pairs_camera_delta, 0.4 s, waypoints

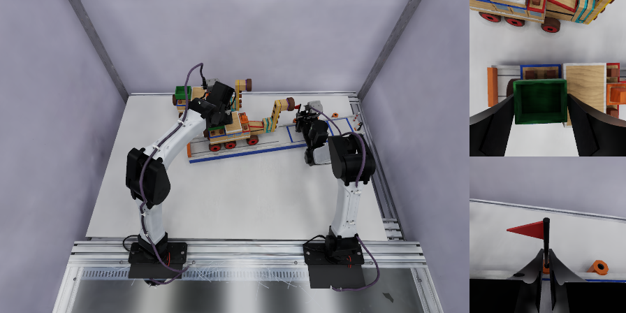R 275 -180 1108, -16 -83 53, 99 -15 6, 5. L -73 -136 977, -9 -23 97, 98 -17 5, 67. Camera 960, -2 -51 -86

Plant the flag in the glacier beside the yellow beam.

R: position x=+1 y=+2 z=+3 rotation rx=-0.1 ry=+0.4 rz=+0.5 grip=-5 | L: position x=+0 y=+0 z=+0 grip=-1
